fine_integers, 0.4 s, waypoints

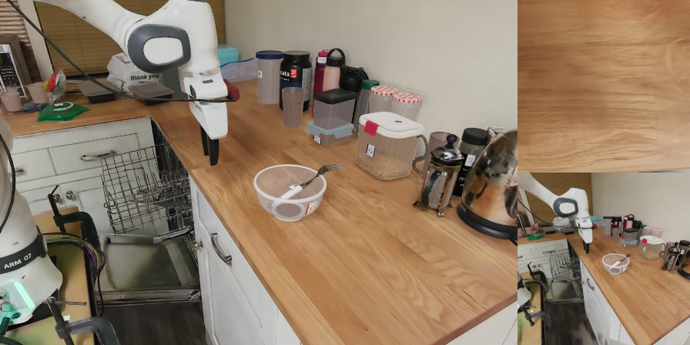R 439 -14 106, 6 2 -100, -11 -99 -2, 46. Camera 184 -718 465, 42 77 -48, 88 -48 0
43890,-1417,10552,-31147,1663,-897,4598

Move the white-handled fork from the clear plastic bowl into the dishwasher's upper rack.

48313,-17282,16401,-31024,3089,-6011,4536
